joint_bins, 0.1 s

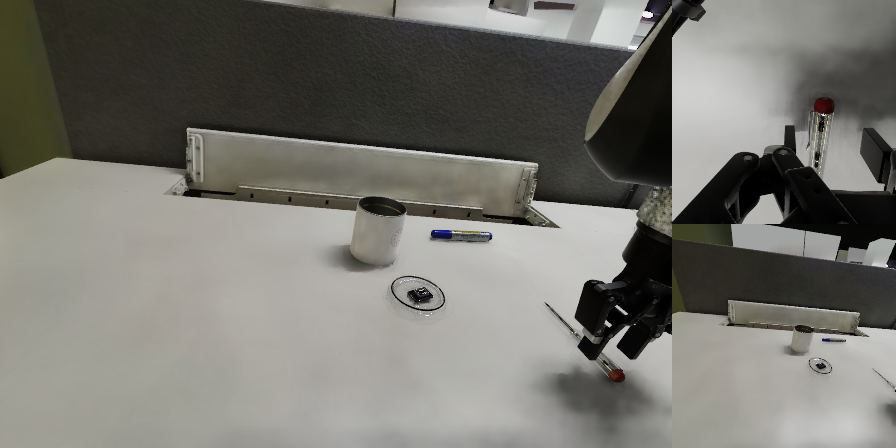R joints -19 33 0 -148 13 182 -36, 377 -154 31, 0 0 -100, -8 100 0, 52. Camera 100 223 311, 89 -8 -45, -4 -99 11

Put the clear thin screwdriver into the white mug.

128 130 128 129 128 129 128 150
